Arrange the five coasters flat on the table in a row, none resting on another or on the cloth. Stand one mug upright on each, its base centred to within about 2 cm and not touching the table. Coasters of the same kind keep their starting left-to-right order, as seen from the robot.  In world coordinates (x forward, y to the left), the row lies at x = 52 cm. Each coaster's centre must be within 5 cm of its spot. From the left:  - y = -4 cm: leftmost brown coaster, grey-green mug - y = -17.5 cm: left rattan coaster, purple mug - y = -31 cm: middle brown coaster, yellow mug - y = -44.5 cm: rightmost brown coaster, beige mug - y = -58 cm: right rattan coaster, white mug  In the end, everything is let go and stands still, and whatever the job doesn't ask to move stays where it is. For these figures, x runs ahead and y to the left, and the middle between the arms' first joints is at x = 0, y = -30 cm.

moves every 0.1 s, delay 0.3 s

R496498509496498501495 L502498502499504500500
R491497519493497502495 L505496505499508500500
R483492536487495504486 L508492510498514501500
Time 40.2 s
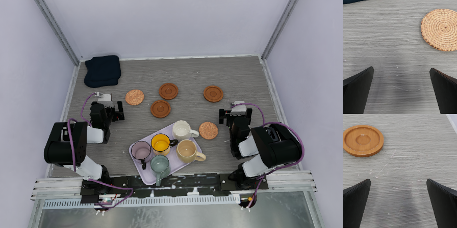C561 R572720385511517598598483492090 L423727386499540592600501500090

R476489551484493506489 L511485517499520502500
R472495555477491507482 L515479522500525502500
R471503551472490507488 L518479521499528502500
R471512547468489506481 L521483517497530502495
R470515544467489506489 L522486515496530502495
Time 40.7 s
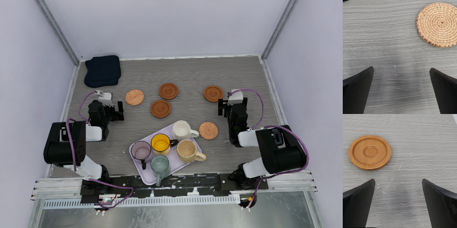C561 R567715397506524597599484498074 L424727388508544589600501491090

R472520540469490506484 L522490513495531502494
R474524535471491507491 L521492511494531501500
R482533517478494505493 L521492510494531501500
R490536503484496504500 L521492509494531501500
R495527494490498503500 L520498507495530501500
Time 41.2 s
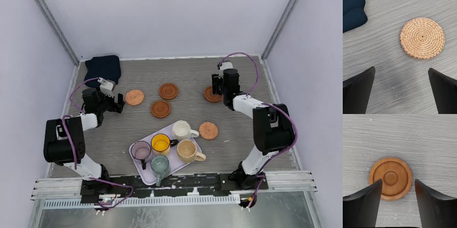C561 R555713420492551586599491514048 L428720396533546582592503461085

R497513497495500502500 L519505505494530500500
R498504500 L515516499495523499500
R499501502 L511522495496516498500
R500501502 L508516492498510498500
R500501502 L506506495500507498500
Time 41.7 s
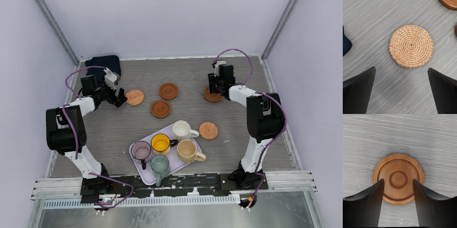C561 R552723421487564576598496520045 L432718403555552565575502434084

R499501502 L504500497501505498500
R499501502 L504499497500504497500
R499501502 L504499497500504497500
R499501502 L504499497500504497500
R499501502 L504499497500504497500
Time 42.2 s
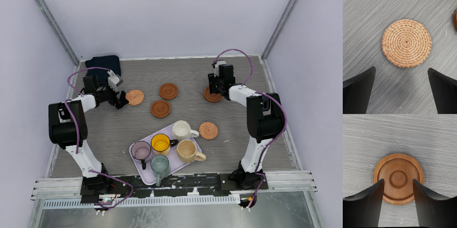C561 R552723421487564576598496520045 L433723402560554559570501428084

R499500502 L503499497500503497500
R500499503 L503500497500503497500
R500497503 L503500497500503497500
R500496504 L503500497500503497500
R499495504 L503500497500503497500
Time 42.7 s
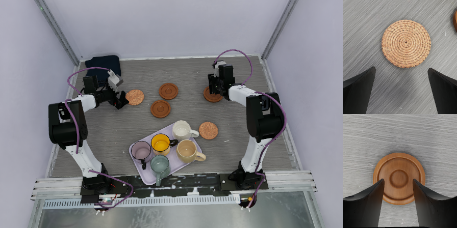C561 R552724421487565575598498519045 L433723402560554559569501428084

R499495504 L503500497500503497500
R499495504 L503500497500503498500
R499495504 L502501498
R500495504 L502501498
R500495504 L501501498
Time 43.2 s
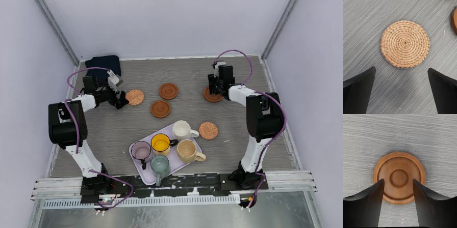C561 R552724421487565575598498519045 L433723402561553558569500428084

R500496503
R499496503
R499496503
R500496503
R500496503
R500496503
R499496503
R499496503
R500496503
R500497502
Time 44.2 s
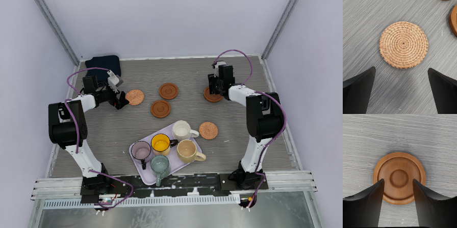C561 R552724421487565575598498519045 L434723402563552558567500426084

R500497502
R500497502
R501507500 L501510501
R501517498 L502520502
R501526496 L502526503
R502533492 L503526505
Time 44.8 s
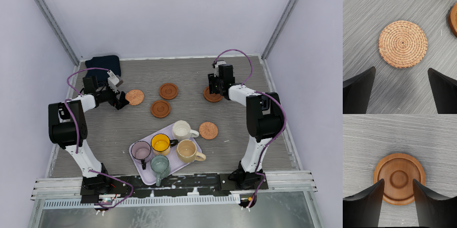C561 R552724421487565575598498519045 L434723401563552557567499426084

R502531491 L502516507503500500500
R501523494 L502507509505500500500
R501515499 L501504510505500500500
R501513500503499500500 L502507507504500500500
R501512498502499500504 L502511505
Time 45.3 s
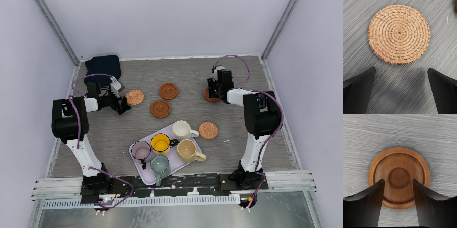C561 R552732420487566574598498519045 L434733400564554555567496426084

R501512495 L502515503
R501512494500499500508 L507515504
R501513492499499500506 L511514506497499501500
R501514492498499499509 L513514508496498502500
R501515491498499499505 L515514511496498503500
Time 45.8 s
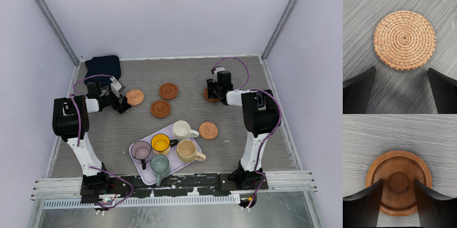C561 R552734422487563577598498519049 L435734403565550557566500425084

R502516490497499499508 L520513515495499503500
R502517489497499499505 L523512517495500504500
R502518488496499499509 L524512519495501504500
R503519488496500499506 L525512519495501504500
R499519489496500499506 L525511519495501504500
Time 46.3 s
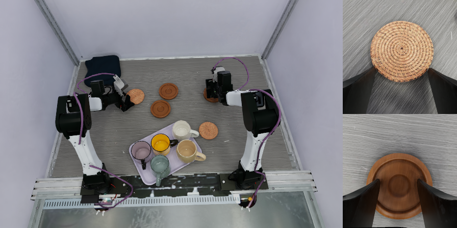C561 R552734423486561578598498519061 L440734407568547556564500423084

R496520489495500498500 L525510519495500504500
R488520492495498498500 L522509516495500504500
R482520494495496499500 L519509513495499504500
R474520497494494499500 L510500507495498504500
R468521499494492499500 L503491503496497503500
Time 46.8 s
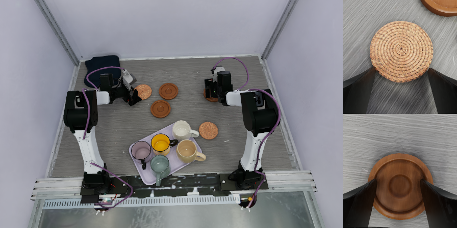C561 R551734423486560579598498519069 L449734415571548552559500419084

R466521499493492498500 L498475499496496503500
R465521498492491498500 L497459497497496503500
R465521496492492498500 L509451484497491504488
R466521495492492498500 L522444476499486504488
R467520495492493497500 L537449467502480504481
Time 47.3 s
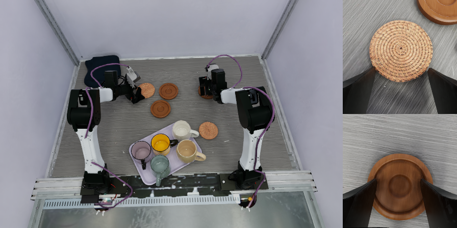C561 R543734428482558579597498524069 L452733416571551549558498418084

R467519496492493497500 L547462461501477504489
R471519495492494497500 L546472464501473504482
R475519493492495497500 L541476471502470504489
R485509490492497497500 L533482478503469503485
R492499488493498497500 L528486483505469502492
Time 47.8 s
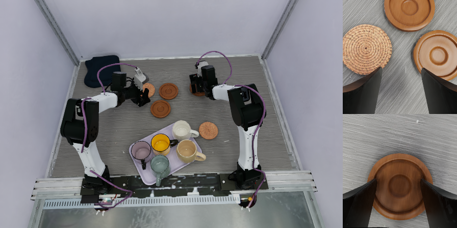C561 R531734433476558578595498531069 L466722400563558551565496424061

R496481485493498498500 L514494497507474500494
R497464484495497498500 L502500507508479498500
R499454466496492497500 L495494516509484497500
R501445451499487497500 L494488521509487496500
R502447436501482496492 L498486519508490496500
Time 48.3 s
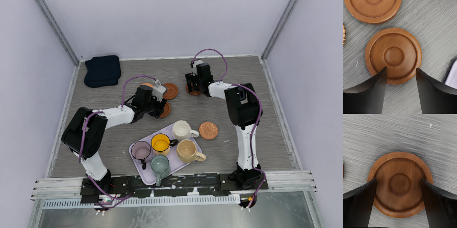C561 R527734433475563574594498533069 L482725384547566558579498438046

R504461424501478495492 L499487517507492497500
R505478419499476493490 L498489515506492498500
R505490418498474492495 L498490513505493498500
R505497417498474492493 L499489513505493498500
R505499417499473493495 L499489513505494498500
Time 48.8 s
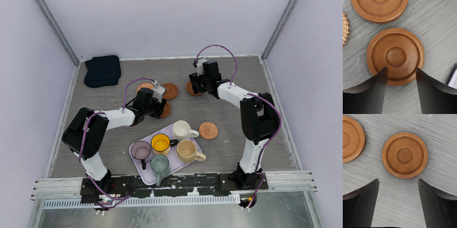C561 R529717418469564571591497542062 L482726385544564563583499444045

R505504417499473493493 L499489513505494498500
R505509417499473493495 L499489513506494498500
R505515417499473493493 L499489513505494498500
R506521416498473492495 L499489513505494498500
R506529422497475493494 L499489513506494498500
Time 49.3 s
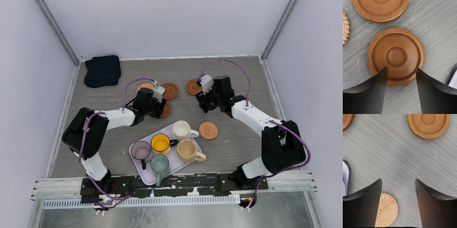C561 R534712386456567560575491566051 L482726385544564563583499444045

R506536429497477493500 L499489513506494498500
R503541450496483495500 L499489513505494498500
R501542467496487496500 L499489513505494498500
R499529483498492498500 L499490513505494498500
R497518491500494499500 L499490513505494498500
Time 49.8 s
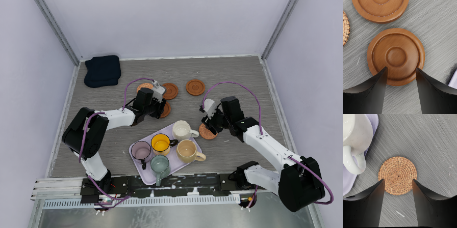C561 R538718360446569548556486582043 L482726385544564564583499444045

R496508495502495500500 L499490513505494498500
R496505496502495500500 L499489513505494498500
R497505495501495500500 L499489513505494498500
R497506494501495500500 L499489512505494498500
R497506494500495500500 L500490511505495498500
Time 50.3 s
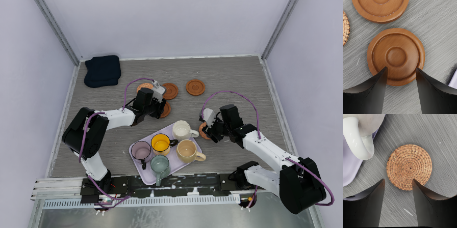C561 R539725354446573543551487585043 L482726385543564564583499444045

R497506493500496500500 L500490511505495498500
R498506493500496500500 L500490511505496498500
R498506493500496500500 L500491510505496498500
R498506493500496500500 L500491510504496499500
R498506493500496500500 L500491509504496499500
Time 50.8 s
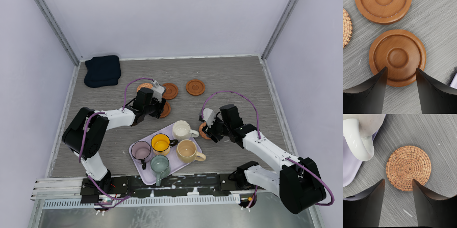C561 R539725355446572543550487585043 L481725386543563565584499446045

R498506493500496500500 L499492509504496499500
R498506494500496500500 L500492509504496499500
R498504496500497500500 L500492509504496499500
R498501498 L500492509504496499500
L500492508504496499500
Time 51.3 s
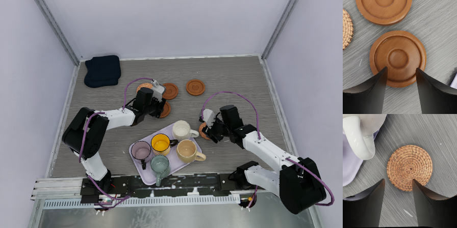C561 R539726354445572542549487586043 L481725386543563565584500446045

L500492508504496499500
L500492508503497499500
L501493507503497498500
L501493506503497498500
L501493506503498498500
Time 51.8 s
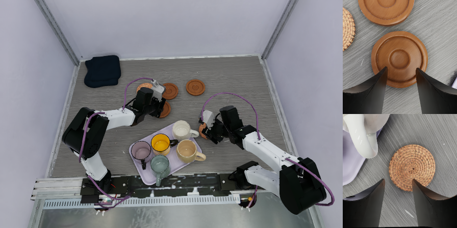C561 R539727353445572541548487587043 L481725387541562566585500447045

L501493506503498499500
L501494506503498499500
L501494506503498499500
R497510499 L502503509503498499500
R494519497500502500500 L502512513503497499500
R494524497 L502517514502497499500
R495522500501504500500 L502516513502497499500
R499516507501506500500 L501508512504497498500
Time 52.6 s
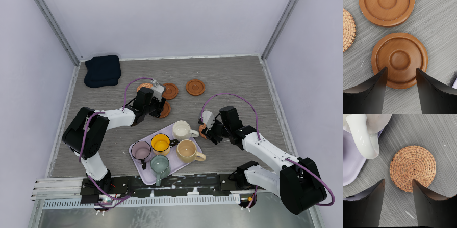C561 R538728352444572541546486588043 L481726387542562567585500447045

R501511509502506500500 L502503510504498498500
R502509510502506500500 L500508507503498499500
R504511506501505499500 L499512504
R505515505500505499500 L495515500
R507516504499505498500 L490517496
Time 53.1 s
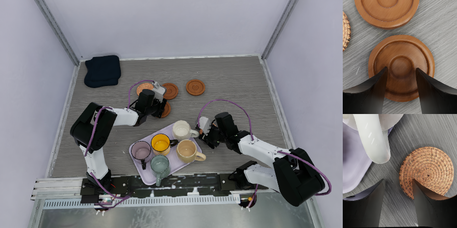C561 R535735350443572540545487588043 L482732390542560568585500448045

R510515507498505498500 L483517491497498502500
R514515508495505497500 L477517488496498503500
R517515510494505496500 L473517487495496504512
R519515513493504495500 L470518485494495505512
R521514517493504495500 L467518484493493506520
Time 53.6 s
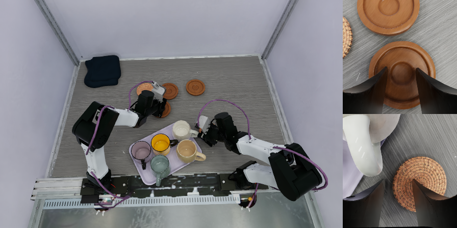C561 R533735355440566545546483587043 L483732392544555571585500448045

R523513520494503496500 L465519484493492506512
R524513521494503496500 L459519483492491506510
R523512522494503497500 L455519482492490506500
R522512522494502497500 L453519482491489506500
R522512522494502497500 L452519483491488505500
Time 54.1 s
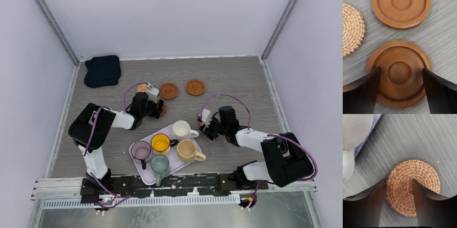C561 R536735364438564546547483587043 L477732392542552574587499452066

R522515520493503497500 L454519484491488505500
R522515521493503496500 L454519484491488505500
R522515522493503496500 L454519486491488504500
R522515522493503496500 L454519487491488504500
R522515522492503496500 L455518489491487504500
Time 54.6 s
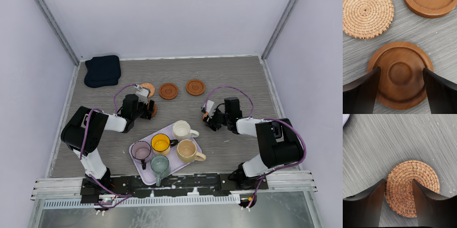C561 R539735376436562546547483587043 L464732391533552578592500461068

R522515521492503496500 L456518490491487504500
R522515522491503496500 L459518493490488503500
R523515522492504495500 L459518495490487503500
R522515522492504495500 L461518500490488503500
R522516522492504495500 L465518504490488503500
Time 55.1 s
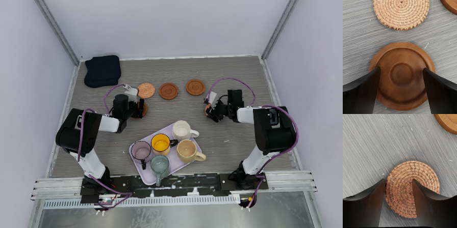C561 R543735388436561546546483587043 L451732392524552582596500472068

R523516523492504496500 L469518509490489502500
R524516523492504496500 L472518514491490502500
R524516523492504496500 L475518516491491502500
R523516522492503496500 L478518517491492502500
R523516522491503496500 L481518518491493502500
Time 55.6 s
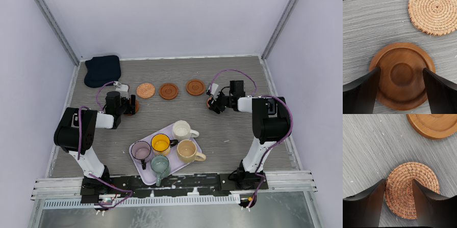C561 R547735400436561547547483587043 L440732397514553584599500484068

R522515522491503496500 L483518518491493502500
R522515522492504496500 L485518519491494502500
R522515521492504496500 L486518520491495502500
R522514521492504496500 L487517520491496502500
R523513523492503497500 L488517520491496501500
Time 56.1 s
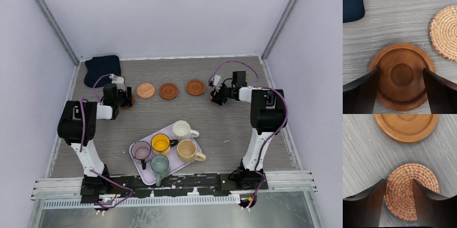C561 R551735412436562547547483587043 L434732409508553584600500491068

R522513519492503497500 L490516516491497501500
R520513515492503497500 L492516512491497501500
R516513505492503497500 L494516503492498501500
R513513499492503497500 L496516497492498501500
R512513495493503497500 L496516492492498501500
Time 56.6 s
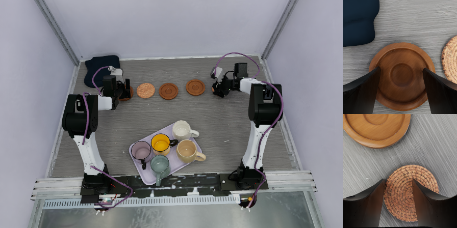C561 R554735424437562546547483587043 L431732421505554584600500494068

R512513495493504498500 L496516492492498501500
R512513495493504498500 L496516492492498501500
R512513495493504498500 L496516492493498501500
R512513495493504498500 L496516492493498501500
R512513495493504498500 L497516492493498501500
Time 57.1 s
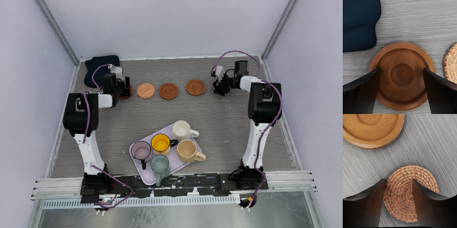C561 R555735426437563546546483587043 L430732423505554584600500494068

R512513495493504498500 L496516492493498501500
R512513495493504498500 L496516492493498501500
R511512495494504498500 L496516492493498501500
R508512494494503498500 L496516492493498501500
R506512493495502498500 L496516492493498501500
R505512493495502498500 L496516492493498501500
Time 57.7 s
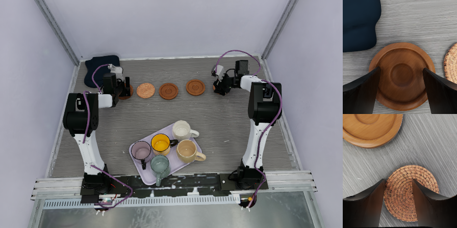C561 R556735426437563545547484587043 L430732423505555584600500494068

R505512493495502498500 L497515492493498501500
R505512493495502498500 L497515492493498501500
R505512493495502498500 L497515492494498501500
R505512493495502498500 L496515492494498501500
R505512493495502498500 L497515492494499501500
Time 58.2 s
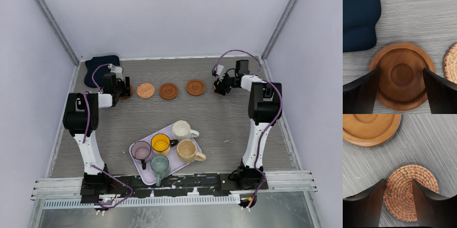C561 R556735426438564545547484587043 L430732423505555583600500494068

R505511494495502498500 L497515492494499501500
R505511494496502498500 L497515492494498501500
R505502493496502498500 L497506492494498501500
R504493492496502498500 L497496492494498501500
R503476490496502498500 L497479490494499501500
R501461488496503498500 L498463489495499501500
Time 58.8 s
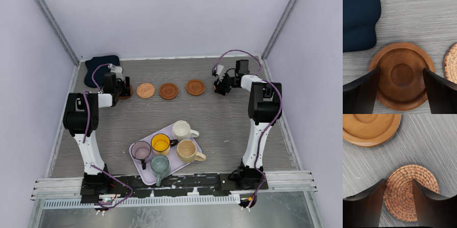C561 R556735426437564545547484587043 L430732423505555583600500494068

R493448474495508499500 L507453472496504502500
R485437465496513500500 L515443461499508501500
R476432458499518500500 L525441451503513501494
R467435453500520500500 L531448443504517501494
R463445451499522501500 L539459439504521501492
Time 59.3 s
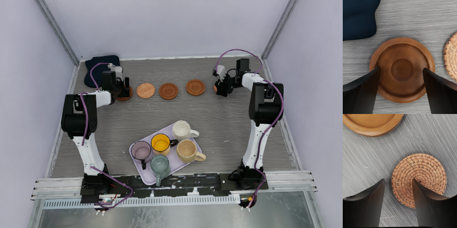C561 R559733420443571541551492585043 L430729417504565576600500495068

R466454451498525501500 L541467437503522501500
R470459451497527502500 L540469437502522501493
R471460450497528502500 L539468438503522500495
R473460452497528502500 L539468438503522500493
R474462452497527502500 L538471436503521500500
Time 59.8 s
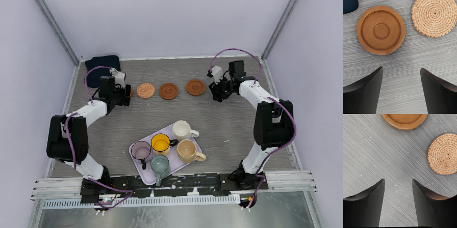C561 R550717399458578547569494572043 L439716394515567573598501479059

R480469461498524502500 L537474434501521500493
R486477469499520503500 L536476433501521500495
R492484483501515503500 L534478432500520500493
R495486493503510504500 L533480431499520500500
R494487499505505504500 L531482431499519501493
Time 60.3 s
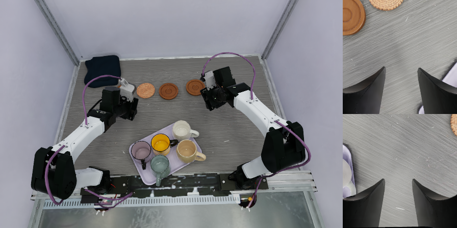C561 R541706381473583550585497552043 L452707371532567567590501457050

R493486502506502505500 L528484432498517501500
R491485503507500505500 L528493441498514501494
R491485503507500505500 L528501452498511500500
R490484504507500505500 L522509477500505499500
R490484504508500505500 L516515496
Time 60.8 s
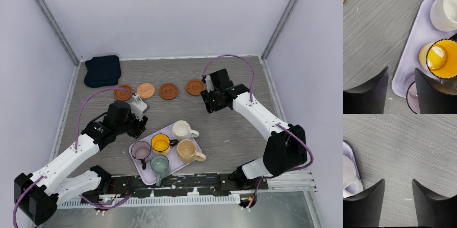C561 R542706377480585548591497542043 L466700345549569554574501432041

R490484504508499505500 L509511506502497498500
R490484505508499505500 L508501509504497496500
R490484505508499505500 L510490509506498493500
R490484505508499505500 L509487508507499493500
R490484505508499505500 L509488507506499493500
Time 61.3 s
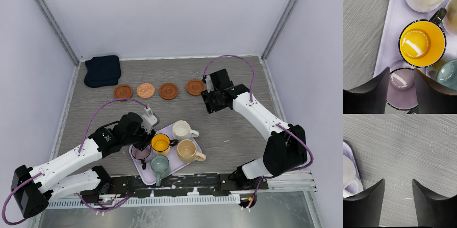C561 R542706377481586548591497542043 L471707335549575545568500426039

R490484505508499505500 L508489505505499494500
R490484505508499505500 L507489505505499494500
R490485505508499505500 L507489505505500494500
R492489505506499504500 L507489505505500494500
R494495504504499503500 L507489505505500494500
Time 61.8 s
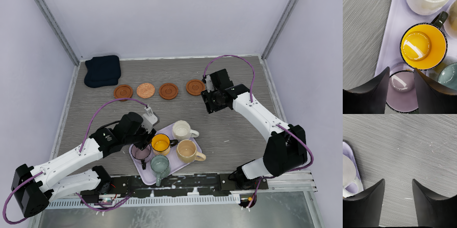C561 R542706377480585549591497542043 L472706336549574546568500427039

R496500503 L508489504505500494500
R497501502 L508490504505500494500
R497501501 L508489504505500494500
R497501501 L507490505505500494500
R497500501 L507490505505500494500
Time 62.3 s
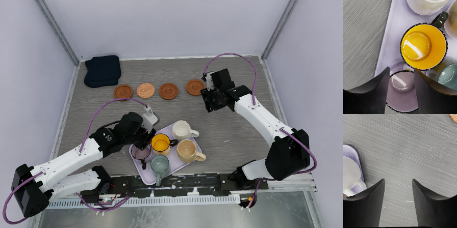C561 R540702378478582553591498542043 L472706336549574547569500427039

R496499502 L507490505505500494500
R497499502 L508489504505500494500
R497499502 L508489504505500494500
R496499502 L507490504505500495500
R497499502 L505490504505500495500
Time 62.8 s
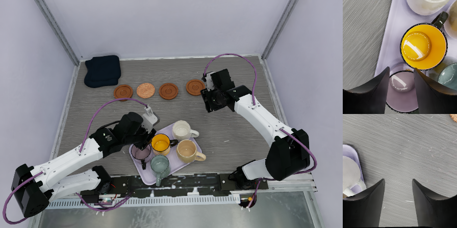C561 R540703378478582553591498542043 L472707337549574547569500427039

R496499502 L505491504504500495500
R497499502 L505491504504500496500
R497499502 L505491503504500496500
R497499502 L506490503504500496500
R496499502 L505491503504500496500
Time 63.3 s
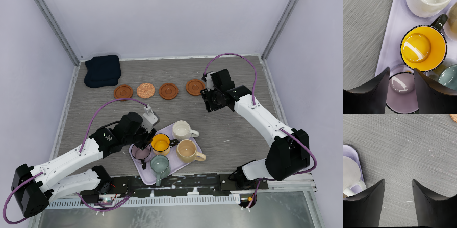C561 R540703378478582553591498542043 L472706337550573547569500427039

R496499502 L512496511504500496500
R497499502 L519502518504501496500
R497500501 L525510524504501496500
R497500501 L529515525504502495500
R497500501 L526516523505501494500
R497500501 L523517520506501493500
R497500501 L520514516506502493500
R497500500 L518511515506502493500
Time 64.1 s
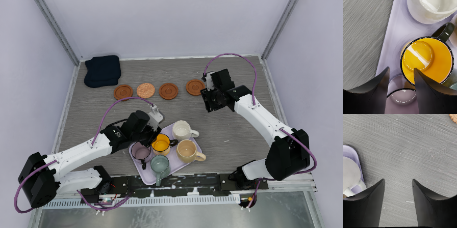C561 R540702378477581554591498542043 L477713342548575546569500428039

R497500500 L516502513506502493500
R498501499 L513495510506502493500
L511490507506502494461
L509490506505502495461
L508491505504502496476
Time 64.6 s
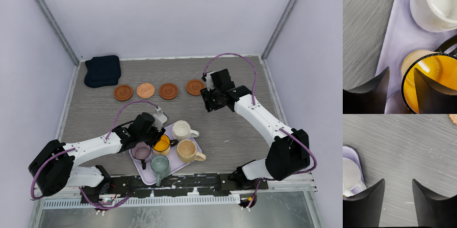C561 R540702378477581554591498542043 L480722345548574547570500428039

L506492505504502497492
L506493505504502497492
L506493505504502497492
L506484506505501497492
L507474508505501497492
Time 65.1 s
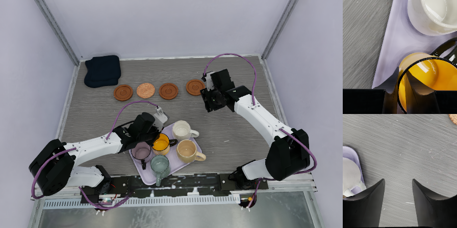C561 R540703378477581554591498542043 L481722345550573547569499428009

L509457510505501497492
L511441512505502496492
L515420517506501494492
L517406520508501492492
L514404527507500493492
L510409532506499494492
L505428545504497496492
